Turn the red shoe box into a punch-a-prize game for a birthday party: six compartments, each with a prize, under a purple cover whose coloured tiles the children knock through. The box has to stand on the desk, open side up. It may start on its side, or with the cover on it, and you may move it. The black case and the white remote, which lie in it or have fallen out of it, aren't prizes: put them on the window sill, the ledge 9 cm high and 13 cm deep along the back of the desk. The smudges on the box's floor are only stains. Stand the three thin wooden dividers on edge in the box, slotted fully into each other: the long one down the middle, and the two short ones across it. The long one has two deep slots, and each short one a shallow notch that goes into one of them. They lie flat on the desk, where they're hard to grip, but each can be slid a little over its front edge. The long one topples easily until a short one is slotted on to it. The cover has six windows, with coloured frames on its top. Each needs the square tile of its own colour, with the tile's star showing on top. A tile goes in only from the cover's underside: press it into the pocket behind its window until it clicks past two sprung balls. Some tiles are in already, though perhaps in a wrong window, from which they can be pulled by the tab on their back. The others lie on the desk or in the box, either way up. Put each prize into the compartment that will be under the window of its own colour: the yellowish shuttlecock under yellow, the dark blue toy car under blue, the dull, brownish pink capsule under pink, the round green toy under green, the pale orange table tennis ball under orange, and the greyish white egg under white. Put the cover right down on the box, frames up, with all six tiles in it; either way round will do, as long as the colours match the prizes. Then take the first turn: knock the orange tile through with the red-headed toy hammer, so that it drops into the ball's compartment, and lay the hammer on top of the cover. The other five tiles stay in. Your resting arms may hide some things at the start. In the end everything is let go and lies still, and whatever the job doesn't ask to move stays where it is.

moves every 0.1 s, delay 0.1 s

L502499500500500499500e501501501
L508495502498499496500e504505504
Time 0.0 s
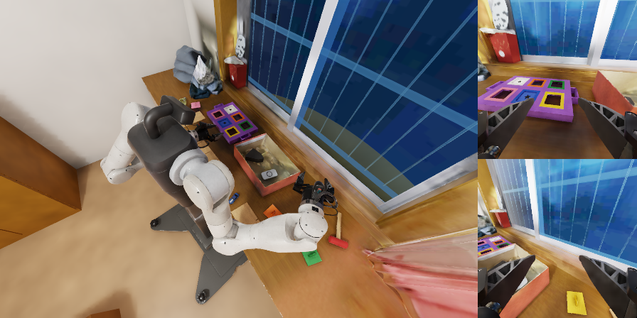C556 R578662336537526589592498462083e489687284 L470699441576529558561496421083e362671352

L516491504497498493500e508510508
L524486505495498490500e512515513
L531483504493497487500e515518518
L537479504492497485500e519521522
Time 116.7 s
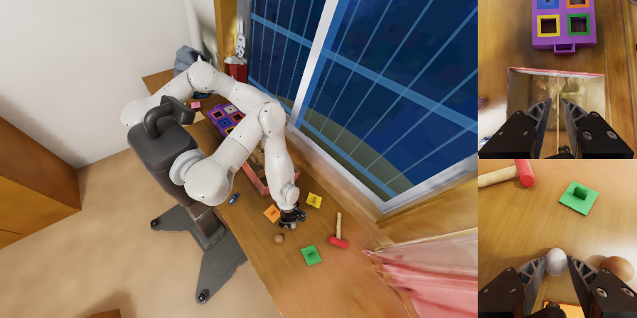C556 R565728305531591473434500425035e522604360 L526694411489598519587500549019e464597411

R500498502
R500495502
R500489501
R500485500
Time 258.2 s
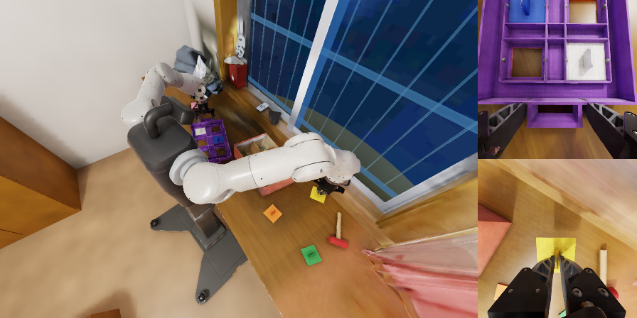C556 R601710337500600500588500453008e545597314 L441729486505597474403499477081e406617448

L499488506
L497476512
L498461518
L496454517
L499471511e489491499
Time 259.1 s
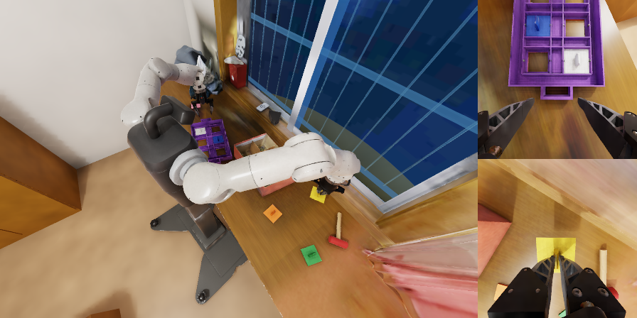C556 R601710337500600500588500453008e545597314 L440713492505597474403499477081e402612448

hold
L497500506502499500500e498500500
L489498521508499502500e496498500
L480494541515498503500e494496499
L472489556520497504500e492495499
L465483566523498505500e491495498
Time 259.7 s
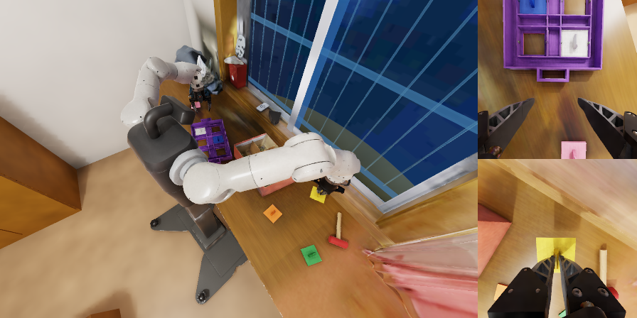C556 R601710337500600500588500453008e545597314 L434712504502599489403499475081e400611447

L463476569525499505500e490495498
L464471567525500505500e489494498
L468471557522501505500e491495498
L475474544517502504500e493496498
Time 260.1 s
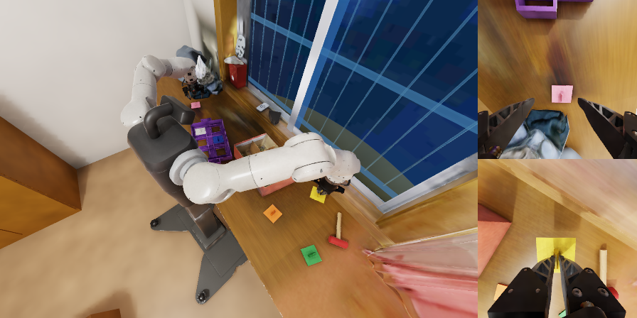C556 R601710337500600500588500453008e545597314 L417701534493596528403500475081e396609447

L484483526510502502500e496498499
L494493510504500501500e498499500
L499498502
hold
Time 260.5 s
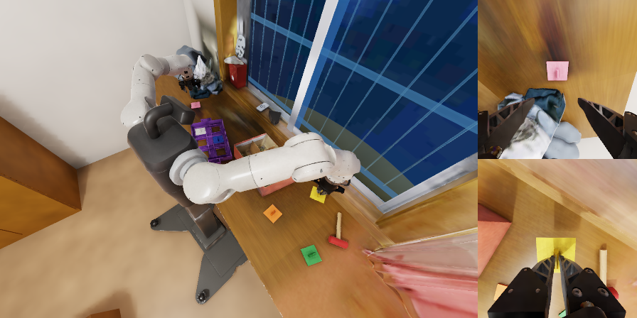C556 R601710337500600500588500453008e545597314 L414697540491593536403500476081e395608446

hold
hold
L499515501500501500460
L499530501500501500460
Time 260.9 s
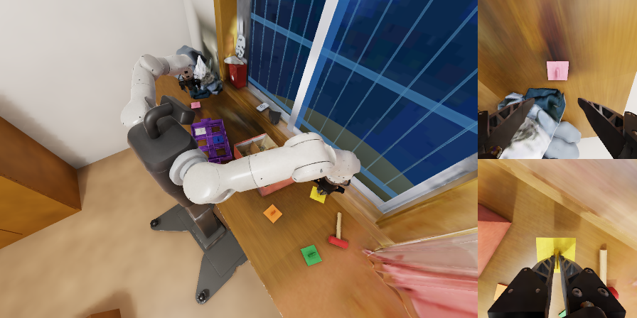C556 R601710337500600500588500453008e545597314 L414698541491593537403500476075e395609446

L498533500500500501462
L500531501500500500481
L500534501500500499493
L498537501
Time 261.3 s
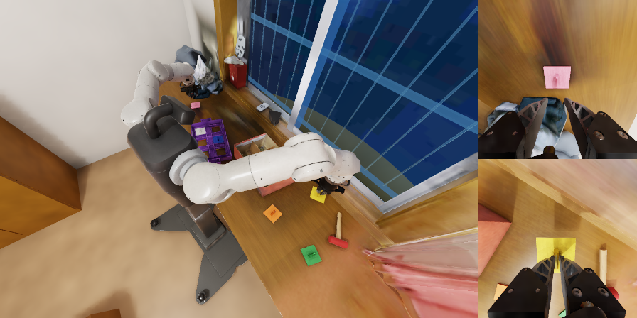C556 R601710337500600500588500453008e545597314 L413711541492593537403500477032e399616448

L499525501
L500524501
L501529501
L500524499
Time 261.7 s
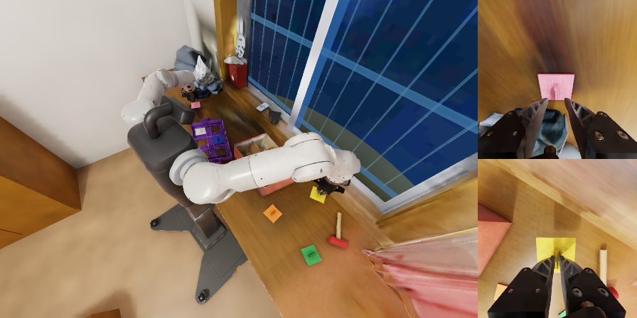C556 R601710337500600500588500453008e545597314 L413723541492593537403501477032e403625448

L499508501500500501468
L502499502500500500468
L503500500500500500482
L502500500500500500493
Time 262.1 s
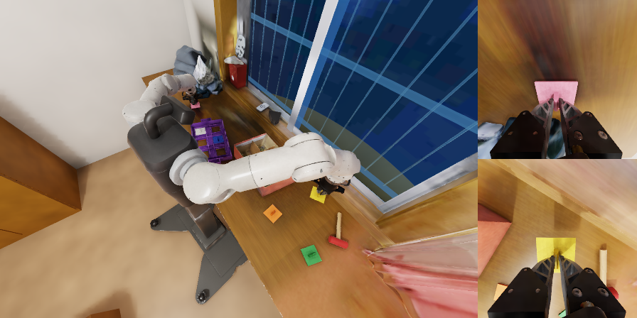C556 R601710337500600500588500453008e545597314 L412727541491593537403500477007e405630448

L502500499500500499493
L502500499500500499493
L501497499
L501493500
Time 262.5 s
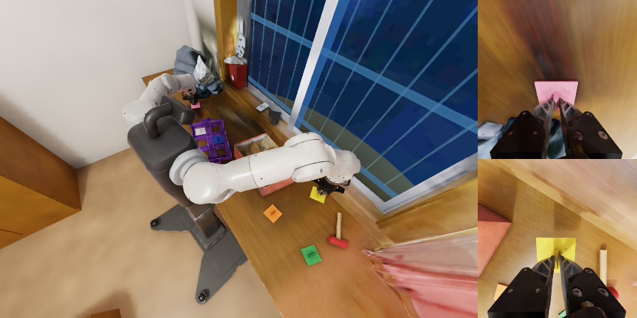C556 R601710337500600500588500453008e545597314 L412727541491593537403500476007e405629448

L501485501
L501479500
L504462496
L507449491
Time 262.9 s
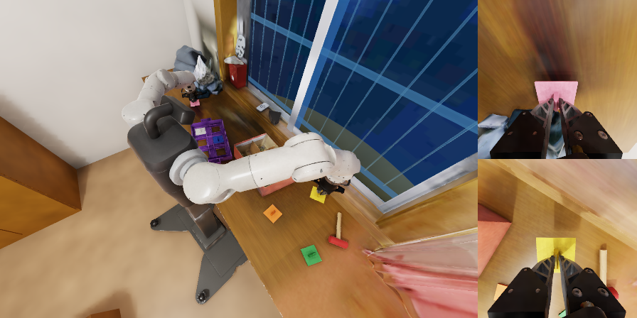C556 R601710337500600500588500453008e545597314 L412720541491593537403500476007e401623448

L520452477
L528464463
L523484471
L511496489
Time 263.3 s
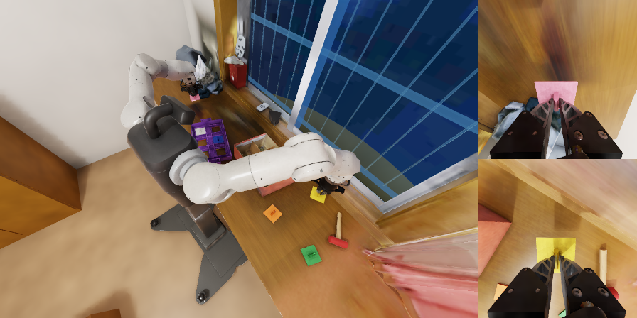C556 R601710337500600500588500453008e545597314 L420702531492593537403501476007e391607445

hold
hold
hold
R500496509501497499493e499498502
R500486533501490497493e496493509
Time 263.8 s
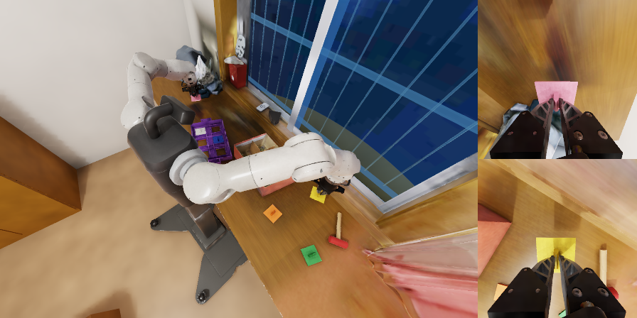C556 R601710337500600500589500453008e544596315 L420702531491593537403500477008e390606445

R497472567502480493493e492486519
R491457599503470489493e486480528
R480444619504463485493e481475533
R465433633505459482493e475472536
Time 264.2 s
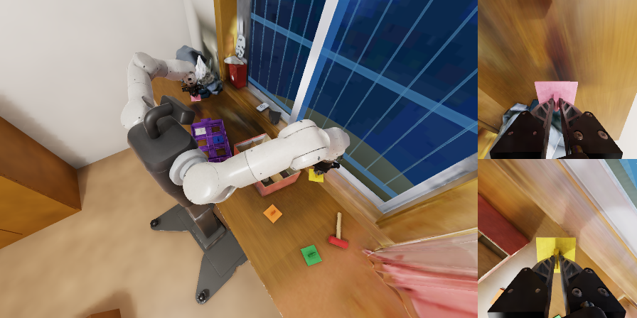C556 R598694372515599505598485491008e539590324 L420702531491593537403500477008e390606445

R448426636505457479493e470472536
R462454582503474488493e481483521
R452455576503474487493e479484520
R435443590503467480493e471481524
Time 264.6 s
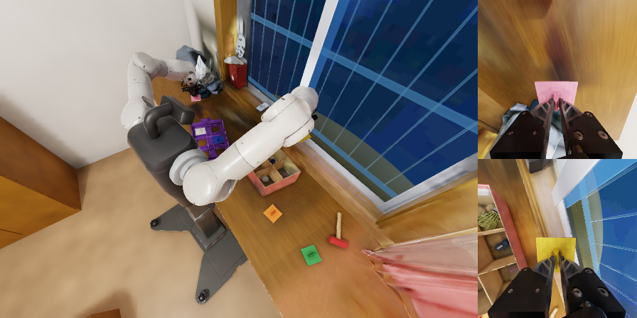C556 R584673409531593518589465530007e531582335 L420702531491593537403500477008e390606445

R441455573504475488493e477485518
R444463556504479489493e479488513
R437459557504475484493e476487515
R423458560505474486493e473487515
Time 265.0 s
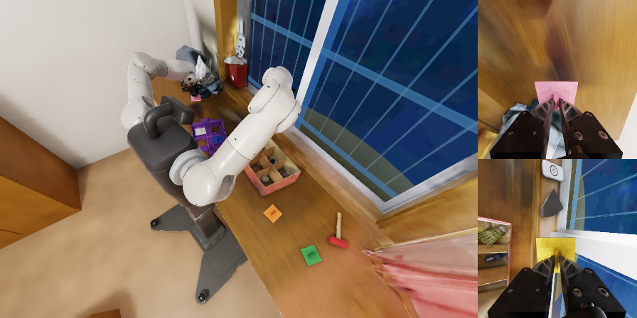C556 R561655438541584536562446557008e522577342 L420702531491593537403500477008e390606445

R453476532503485492493e484493508
R481490512501494497493e494497503
R496497502
hold
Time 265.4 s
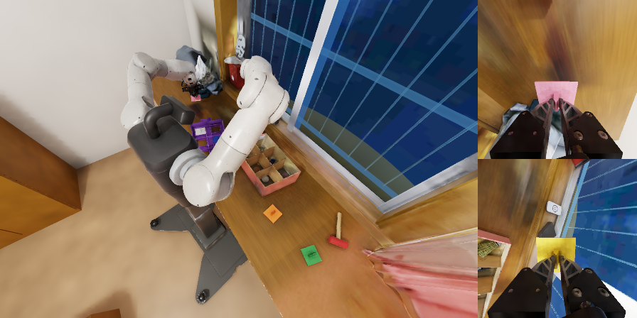C556 R545647450541579546545438565008e516574346 L420702531491593537403500477008e390606445

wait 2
R490512501497497501493e500504504
R465546500489489503493e501514515
R431587494480479505493e500529530
R400615480472470508493e498543538
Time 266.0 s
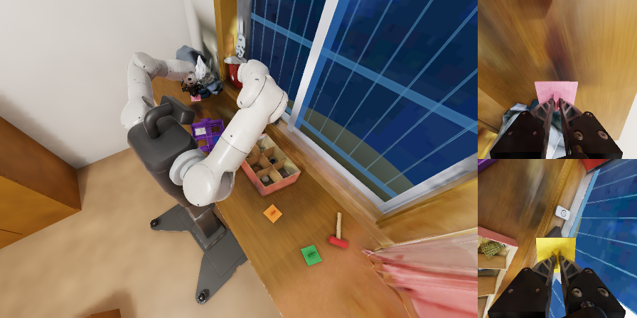C556 R536658450535583542538446575007e516578349 L420702531491593537403500477008e390606445

R431576482481480506493e498530525
R424574471481479507493e495534525
R403584455476470508493e491545529
R421565461481478508493e492535522
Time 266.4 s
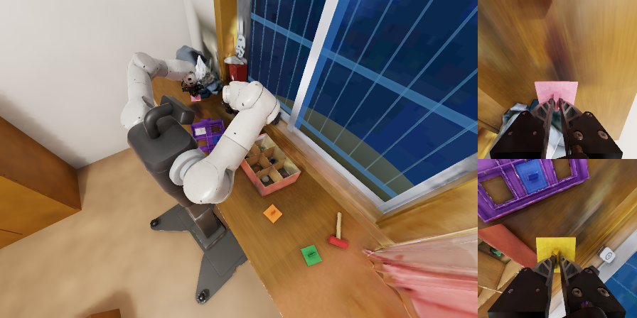C556 R497698437513597518504481598007e514593361 L420702531491593537403500477008e390606445

R434546462485481507493e492531516
R434541459486479506493e490532515
R438536460487482507493e490528513
R475514483495493503493e496512505
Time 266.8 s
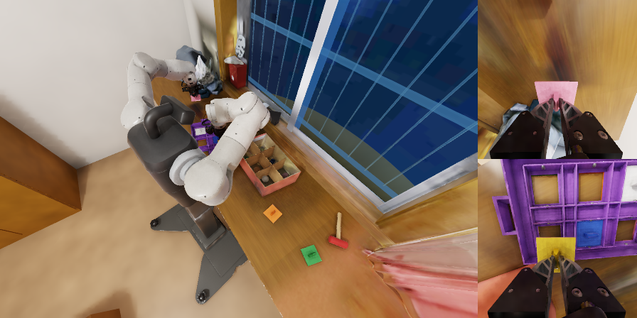C556 R474712423503600503481498598007e510604368 L420702531491593537403500477008e390606445

R495503497
hold
hold
hold
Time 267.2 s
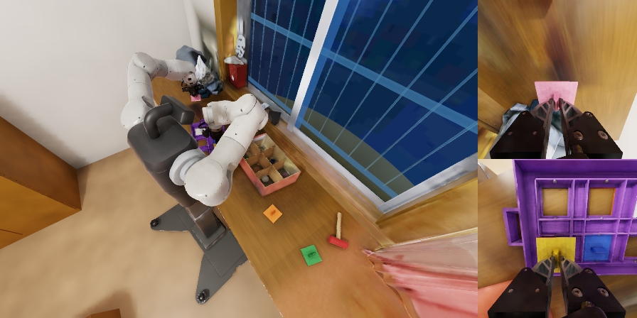C556 R471714421502600500478500597007e510607369 L420702531491593537403500477008e390606445

R500506499
R500510499
R502512499499500501493
R502510500
R503509501
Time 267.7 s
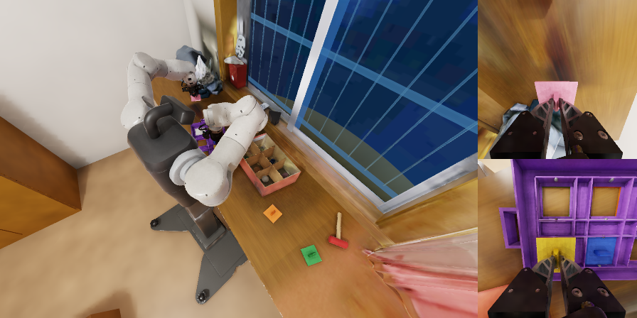C556 R471718421501600500477500597007e510609370 L420702531491593537403500477008e390606445

R502508500e506513499
R502507500e507513498
R499506499
R500505501
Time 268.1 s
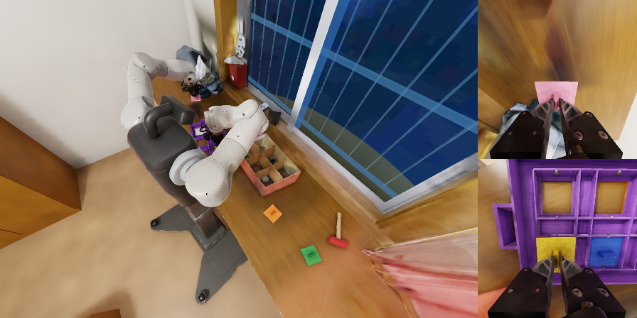C556 R471721420501600500477500597007e511613370 L420702531491593537403500477008e390606445

R501505501
R501506501
R501506500
R501505500e505509498
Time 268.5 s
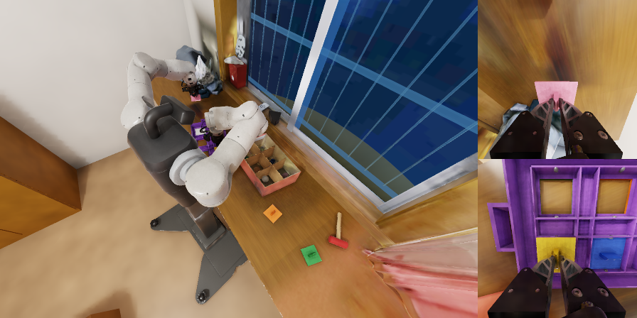C556 R471723421501600500477500597007e511615370 L420702531491593537403500477008e390606445

R501504500e505509498
R501505500
R501505500
R500506500
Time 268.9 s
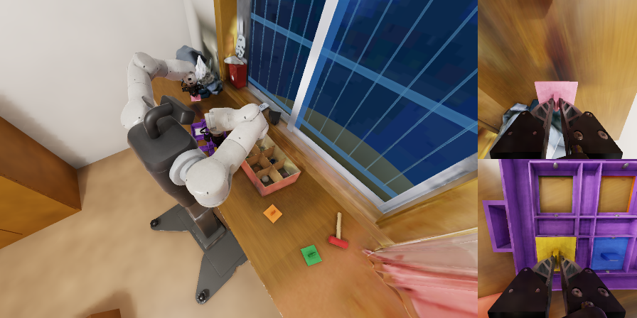C556 R471724421501600500478500597007e512617370 L420702531491593537403500477008e390606445

R500506499
R500507499
R500507499e503509498
R500507499e504511498
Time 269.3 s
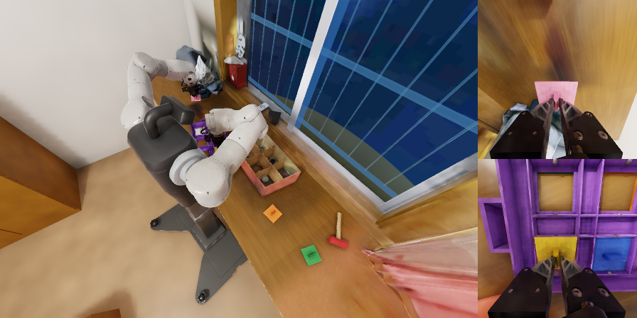C556 R472725421501600500478500597007e512618370 L420702531491593537403500477008e390606445

R499507499
R499506499
R500506499
R500505499
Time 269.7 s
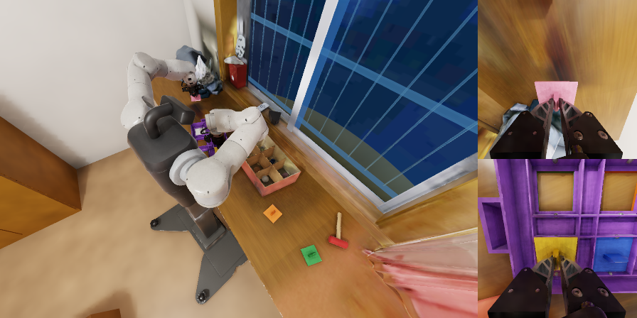C556 R472726421501600500478500598007e513620369 L420702531491593537403500477008e390606445

R500505499
R500504499
R500504499
R500504499
R500504499
R500504499
R500504499
R500504499
R500504499
R500498499
R500492499
R500487499
R501485500
R501485500
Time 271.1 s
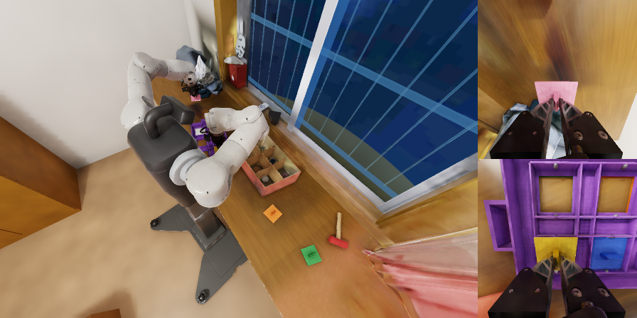C556 R471723421501600500477500597007e513618369 L420702531491593537403500477008e390606445

R500491500
R500496500
hold
hold
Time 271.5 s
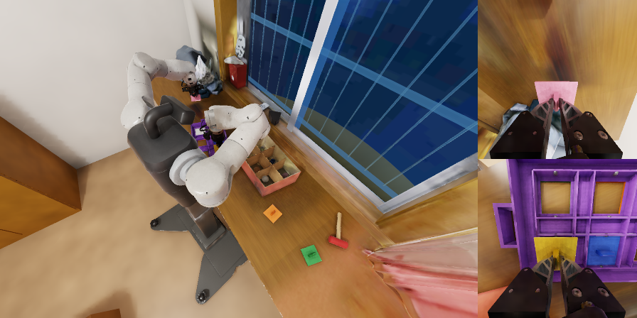C556 R471720421501600500477500597007e514617369 L420702531491593537403500477008e390606445

hold
R501503499
R501506499
R501509500501500499493
R501508501
R500507500500501499493
R501507501
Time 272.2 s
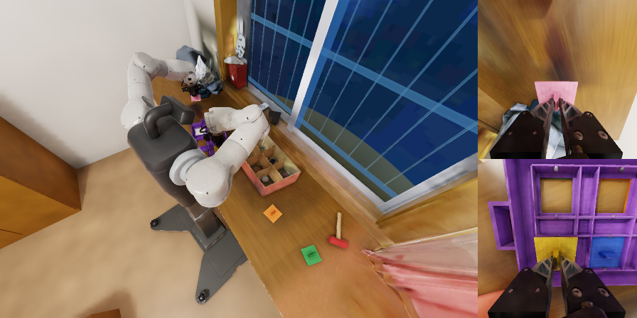C556 R471722421502600501478500597007e513618369 L420702531491593537403500477008e390606445

R501506501
R501506501500500499493
R500506501
R500505501e501510499
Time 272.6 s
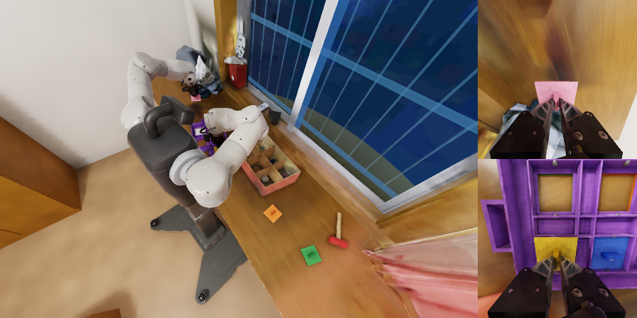C556 R471724421502600500478500598008e513619369 L420702531491593537403500477008e390606445

R501504501e503510498
R500504500
R501505500
R501505501
